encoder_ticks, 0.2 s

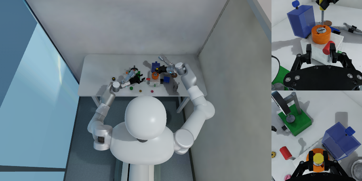R joints 80 35 -74 -63 53 40 39, 639 -108 191, 43 61 -67, 81 -58 -1, 18. L joints -31 24 30 -81 -29 15 -36, 574 16 157, 54 -83 -14, -84 -55 0, 33. Camera -165 26 1303, 46 3 -89, 7 -100 0
2962,2444,1200,1336,2656,2509,2491,18,1694,2324,2393,1125,1719,2215,1636,33

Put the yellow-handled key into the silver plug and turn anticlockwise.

2968,2432,1188,1356,2643,2491,2512,5,1694,2324,2393,1125,1719,2215,1636,32
